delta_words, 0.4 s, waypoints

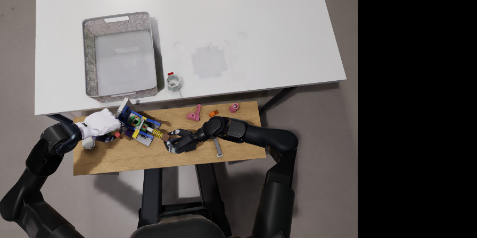R -52 1013 154, -58 74 34, -39 11 -91, 28, tips -55 89 160, -59 137 172, -48 91 112, -66 101 104, -85 106 97. L -216 881 145, 18 96 -20, 74 0 67, 15, tips -5 98 162, -6 142 168, 13 109 112, 26 107 111, 47 108 113. Camera 1061, -1 97 22, 100 1 0

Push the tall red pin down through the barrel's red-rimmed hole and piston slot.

R left 3 up 1 tipaway 0 close 28t500500500i500500500m500500500 L right 0 close 15t500500500i500500500m500500500
